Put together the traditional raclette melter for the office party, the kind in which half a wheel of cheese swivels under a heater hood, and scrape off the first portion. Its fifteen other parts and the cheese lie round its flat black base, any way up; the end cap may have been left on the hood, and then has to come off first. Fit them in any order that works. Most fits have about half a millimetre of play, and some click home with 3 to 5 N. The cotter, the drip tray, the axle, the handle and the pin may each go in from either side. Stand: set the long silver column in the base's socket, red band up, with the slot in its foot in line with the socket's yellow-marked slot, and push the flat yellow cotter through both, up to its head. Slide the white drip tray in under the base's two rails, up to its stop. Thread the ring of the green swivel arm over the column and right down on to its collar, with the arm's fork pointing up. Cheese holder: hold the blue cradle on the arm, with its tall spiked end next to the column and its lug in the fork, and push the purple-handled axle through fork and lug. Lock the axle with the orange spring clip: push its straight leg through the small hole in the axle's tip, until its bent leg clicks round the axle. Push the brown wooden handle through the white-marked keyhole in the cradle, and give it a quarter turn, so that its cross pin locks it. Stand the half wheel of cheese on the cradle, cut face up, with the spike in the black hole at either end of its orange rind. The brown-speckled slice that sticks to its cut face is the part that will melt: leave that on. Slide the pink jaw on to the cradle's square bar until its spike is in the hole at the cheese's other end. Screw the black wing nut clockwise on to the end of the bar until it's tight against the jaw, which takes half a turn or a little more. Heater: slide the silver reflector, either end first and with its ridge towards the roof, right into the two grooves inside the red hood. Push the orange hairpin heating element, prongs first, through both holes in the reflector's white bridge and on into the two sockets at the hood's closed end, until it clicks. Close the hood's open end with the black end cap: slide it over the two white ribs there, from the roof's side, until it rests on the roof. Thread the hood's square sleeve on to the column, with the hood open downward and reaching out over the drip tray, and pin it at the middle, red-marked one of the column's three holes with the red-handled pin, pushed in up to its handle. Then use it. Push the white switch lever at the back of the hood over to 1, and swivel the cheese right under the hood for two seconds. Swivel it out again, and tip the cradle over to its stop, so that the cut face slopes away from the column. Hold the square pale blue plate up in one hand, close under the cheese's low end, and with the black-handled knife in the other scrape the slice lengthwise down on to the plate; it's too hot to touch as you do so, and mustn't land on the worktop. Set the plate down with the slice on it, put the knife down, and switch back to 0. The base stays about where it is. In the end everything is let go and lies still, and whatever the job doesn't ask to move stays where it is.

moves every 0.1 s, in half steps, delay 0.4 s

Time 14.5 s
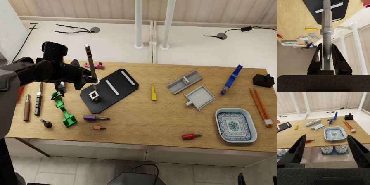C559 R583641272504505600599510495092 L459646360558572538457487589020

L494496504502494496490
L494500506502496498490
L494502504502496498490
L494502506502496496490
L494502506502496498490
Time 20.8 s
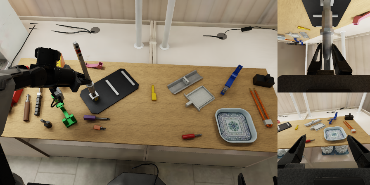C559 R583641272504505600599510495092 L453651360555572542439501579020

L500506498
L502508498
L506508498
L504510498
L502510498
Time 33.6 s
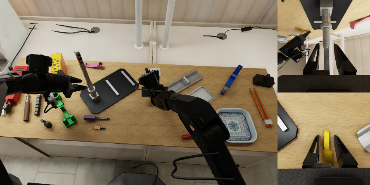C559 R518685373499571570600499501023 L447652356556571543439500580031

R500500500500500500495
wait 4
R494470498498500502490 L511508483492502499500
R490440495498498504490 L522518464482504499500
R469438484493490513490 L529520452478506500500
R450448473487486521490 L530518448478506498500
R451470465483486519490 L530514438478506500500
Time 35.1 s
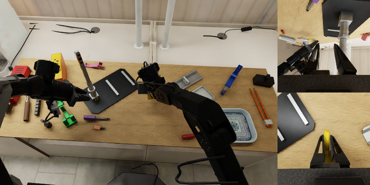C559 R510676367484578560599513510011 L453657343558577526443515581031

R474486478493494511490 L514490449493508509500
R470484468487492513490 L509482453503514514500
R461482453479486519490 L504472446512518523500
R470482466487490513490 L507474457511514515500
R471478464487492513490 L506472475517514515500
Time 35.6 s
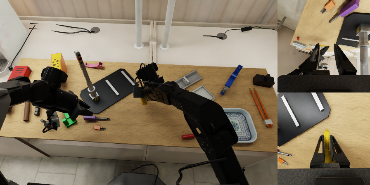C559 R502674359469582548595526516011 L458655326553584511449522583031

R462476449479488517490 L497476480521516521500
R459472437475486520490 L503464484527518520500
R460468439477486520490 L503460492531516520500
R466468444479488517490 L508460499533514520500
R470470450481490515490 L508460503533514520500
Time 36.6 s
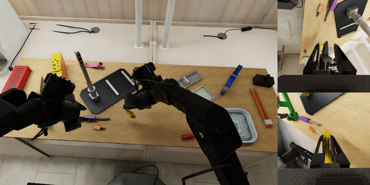C559 R487666336440580510580558517011 L458640319525589537471470591031

R498498498 L541470507529512520500
L552478502528514522500
L564484498528516524500
L571506489522516525500
L575520483516516525500
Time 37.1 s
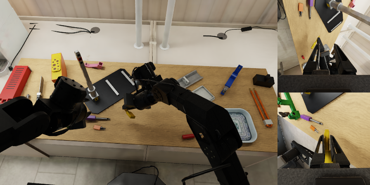C559 R487665336440579510580558517011 L462631321514580558486444582031

L561522484510512521500
L557532484507512518500
L557542482507512520500
L559550478506514522500
L539536483503510514500
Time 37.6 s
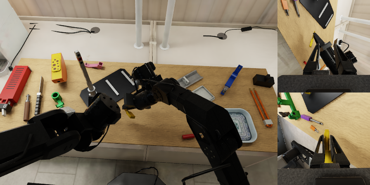C559 R487665336440579510580558517011 L476630321505569572509428569031

L531536488501508512500
L528540492501506512500
L529550490501506514500
L522540492501506512500
L514530499501504508500
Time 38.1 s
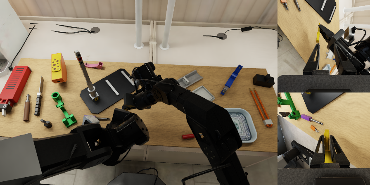C559 R487665336440579510580558517011 L488639317502567575525428564031

L508524505
L505522508500502504500
L502522506
L502518504
L502516504
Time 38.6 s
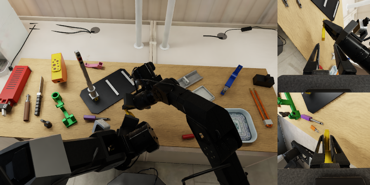C559 R487665336440579510580558517011 L493648316500566575533429562031

L500516506500500504500
L500518506
L500512504
L500506502
hold
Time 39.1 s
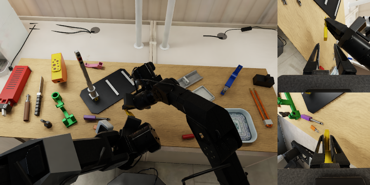C559 R487665336440579510580558517011 L494652317499566575535430562031

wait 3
L499512514498502502500
L500520524498504502500
L498524526
L499516514
L499512510
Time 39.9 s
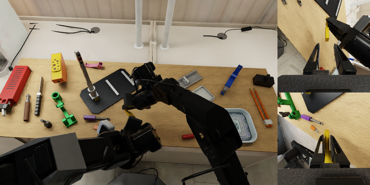C559 R487665336440579510580558517011 L494654318499566575537431562031

L501512512
L499512512
L499514510
L499512510
L499512510
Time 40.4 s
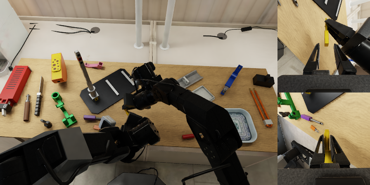C559 R487665336440579510580558517011 L494657323499566575538431561031

L499510508
L500506504
L500504502
hold
hold
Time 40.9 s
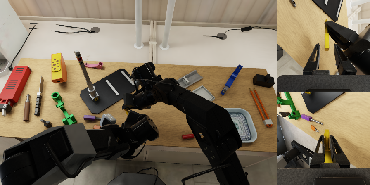C559 R487665336440579510580558517011 L494660326499566575538431562031

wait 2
L500500500498502502469
L500500500500502502469
L500500500500500500484
L500500498500500500491
L500500498500500500491
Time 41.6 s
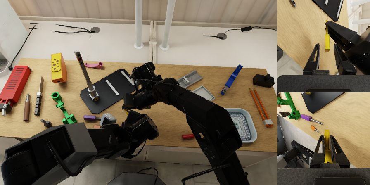C559 R487665336440579510580558517011 L494660326499567574539432562016

L500500500500500500491
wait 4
R500500500500500500514
R500500498500500500512
R500500500500500498508
hold
hold
R500504498
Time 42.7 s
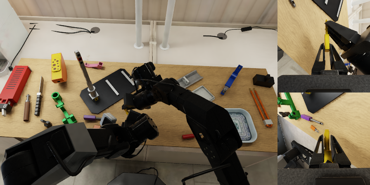C559 R487665336440579510580558517022 L494660326499567575539431562010

R500504498
hold
R520486499
R536468497
R542456493
R542452495
R539458489 L490510505501500510491
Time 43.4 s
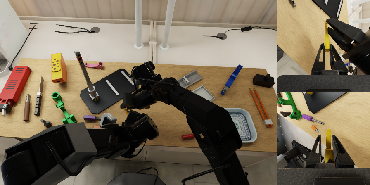C559 R487664335440580510580558518022 L494660326499567575539431562010

R539464487 L483518511499500520491
R545458485 L473530516498500530491
R549450483 L467534520501502536491
R553444482 L469534518498502532491
R555444482 L471530516498500528491
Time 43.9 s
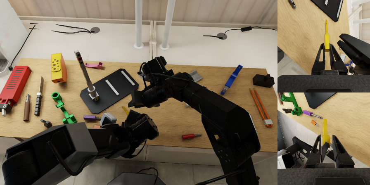C559 R496655333441580510580557518022 L493662327495567574543434562010

R549452485 L477522516498500524491
R547452485 L475522514498502526491
R549448485 L471524516498502530491
R539458489 L477520512498500522491
R520474499 L473522514496500524491
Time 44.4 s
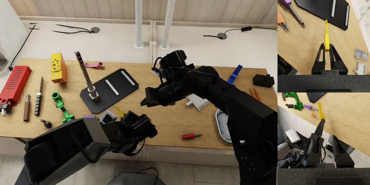C559 R507644329441580510580557518022 L486669330480564574559448561010

R506490500 L467524516494502532491
R502498502 L463526517494502532491
L465530514494502532491
L467522514494502528491
L471520514494502525491
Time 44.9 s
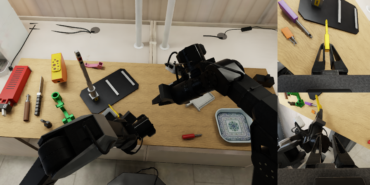C559 R515636325441580510580557517022 L478675334465559572573468561010

L483510509497500512491
L487506509499500510491
L485506511497500512491
L487506511499500508491
L489506509498500506491
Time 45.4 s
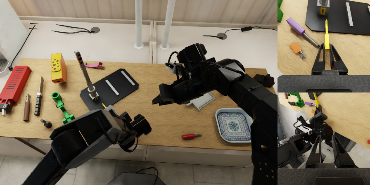C559 R515635325441580510580557517022 L471681336453554570579489561010

L488504507498500506491
L487504509499500508491
L485504509499500508491
L485506509498500506491
L488504507
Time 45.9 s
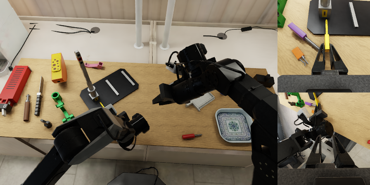C559 R515635326441580510580557517022 L468682338450552569580496560010

L494502504
hold
hold
hold
L500494506
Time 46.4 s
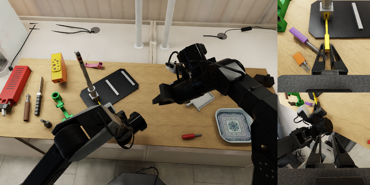C559 R515635326441580510580557517022 L466683339448551569580500560010

L501490510504500498491
L497494510502498498491
L491498511
L491500509
L496498504
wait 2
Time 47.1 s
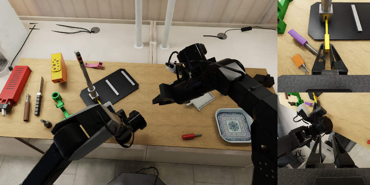C559 R515635326441580510580557517022 L465683341448550569580500560010

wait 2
L500498500
L498500504
L496500504
L494500506
L492502507
L493500509
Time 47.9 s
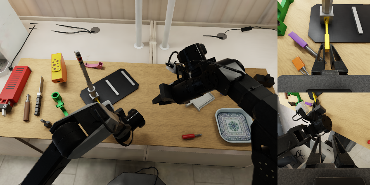C559 R515635326441580510580557517022 L464682342448550569580500560010

L491500511
L491500511
L491500513
L489500513
L491500513
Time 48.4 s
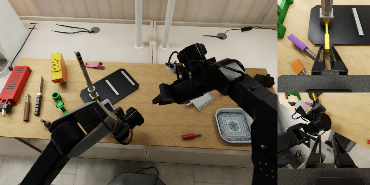C559 R515635326441580510580557517022 L463682343448550569580500560010

L491498513
L491500513
L491500513
L491500513
L491500513
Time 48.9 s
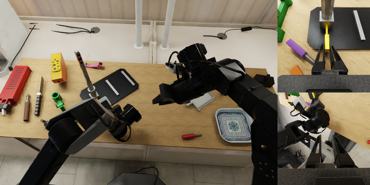C559 R515635326441580510580557517022 L461683346448550569580500560010

L491498511
L491500511
L489502511500500500491
L491502511
L493502509
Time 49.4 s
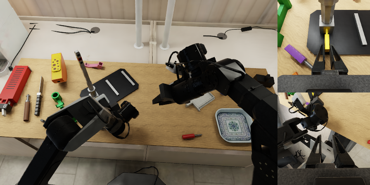C559 R515635326441580510580557517022 L459683348448550569580500560010

L492502507
L493502509
L493502509
L494502506
L494502506
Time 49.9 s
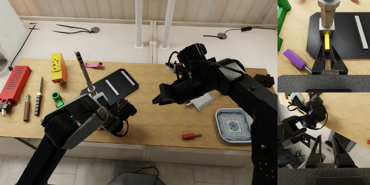C559 R515635326441580510580557517022 L457683350448550569580500560010

L496502504
L496500504
L496502504
L496502504
L496500504
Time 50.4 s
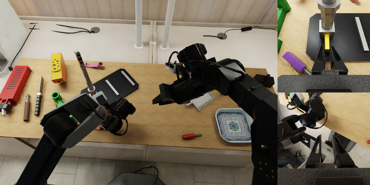C559 R515635326441580510580557517022 L457683351448550569580500560010

L500500500
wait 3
L498500502
L496500504
L494500506
L493500509
L500500500
L500500500500500500491
hold
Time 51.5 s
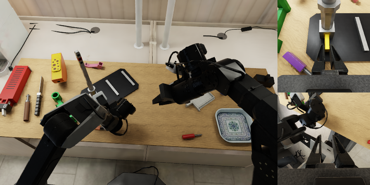C559 R515635326441580510580557517022 L457683351448551569580501560010

hold
R495500510504508494507 L500500500500500500514
R490500523507516487507 L500500500500500500512
R486500527511522483500 L500500500500500500508
R484500529511524481500 L504500498
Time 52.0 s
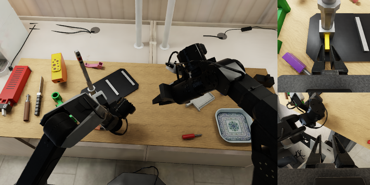C559 R515635326441580510580558517022 L457683352448551569580501560010

R488500529511526481500 L519486481
R490502527511528483500 L534470466502502500500
R495508520509528483500 L522460464
R499510518509528483500 L500460470
R503512516509530483500 L468454472
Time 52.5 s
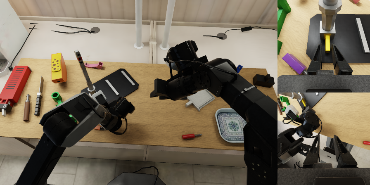C559 R515636333455585526589546504028 L456682352448551568579500561020

R503514514507530483500 L456450471
R498510506503516492500 L471464482
R500512504503512492500 L473464480
R508512505507520489500 L464458472
R506512504505518490500 L462450473
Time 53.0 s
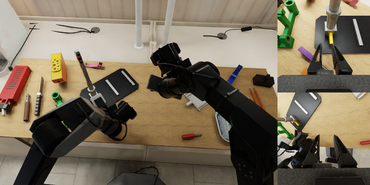C559 R517638339481588544593531478028 L455672343449550570580500559020

R508522501505520488500 L462448473498498500500
R516528505507528483500 L458448469
R508520499503518488500 L468464478
R510524499503516488500 L487482491
R520524505509526485500 L498500496
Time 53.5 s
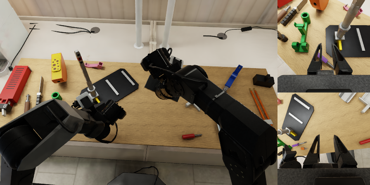C559 R519640341496586550590525464028 L448662338448550570580499560020

R524530502511528481500 L498504496
R524542498508526477500 L498504496
R530546498508526477500 L498504496
R532548498508526477500
R536550499510524475500
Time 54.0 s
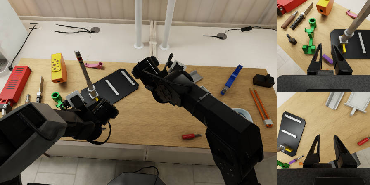C559 R524645343516582555583519448028 L444657336448550569580499560020

R536556499510522473500
R540560499508520475500
R544562501506518475500
R536546501505514482500
R536548503505512484500
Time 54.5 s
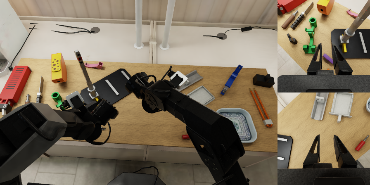C559 R534656344548569555569509428028 L444657336448550569580500560020

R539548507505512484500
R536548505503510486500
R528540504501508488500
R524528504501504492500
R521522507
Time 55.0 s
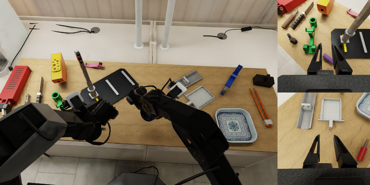C559 R542667345563558552561504421028 L444657335448550569580500560020

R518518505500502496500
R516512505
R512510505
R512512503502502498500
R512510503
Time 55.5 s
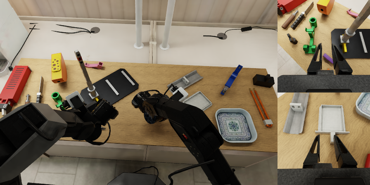C559 R548676346570552549558500418028 L444657335448550569580500560020

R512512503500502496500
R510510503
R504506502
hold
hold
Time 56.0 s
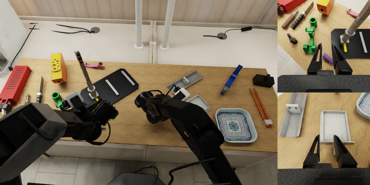C559 R551678347571551549557500418028 L444657335448550569580500560020

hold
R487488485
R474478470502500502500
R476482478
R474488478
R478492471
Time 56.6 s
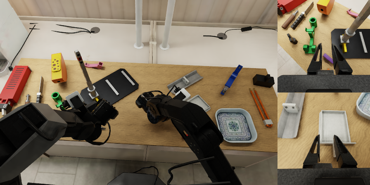C559 R552679347572550547555499417028 L444657335448550569580500560020

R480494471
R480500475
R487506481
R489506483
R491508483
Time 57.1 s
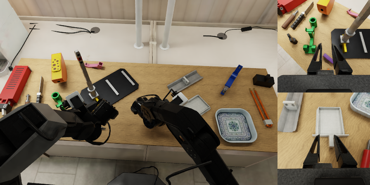C559 R548677341572550548555500417028 L444657335448550569580500560020

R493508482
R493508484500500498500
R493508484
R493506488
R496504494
